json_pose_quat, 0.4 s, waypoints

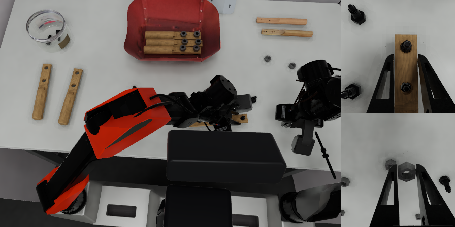R 218 -285 77, 0 0 -100, 15 99 0, 19. L 238 -144 40, 10 -75 -65, -99 -11 -2, 26. Camera -41 48 800, 35 0 -94, 4 -100 1
{"right": {"position": [0.218, -0.285, 0.077], "rotation": [0.002, 0.074, 0.997, -0.001], "gripper": 0.019}, "left": {"position": [0.238, -0.144, 0.040], "rotation": [0.271, 0.674, -0.610, 0.317], "gripper": 0.026}}

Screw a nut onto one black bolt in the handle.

{"right": {"rotation": [0.002, 0.075, 0.997, 0.000], "gripper": 0.000}, "left": {"position": [0.240, -0.141, 0.024], "rotation": [0.266, 0.678, -0.612, 0.307], "gripper": 0.000}}
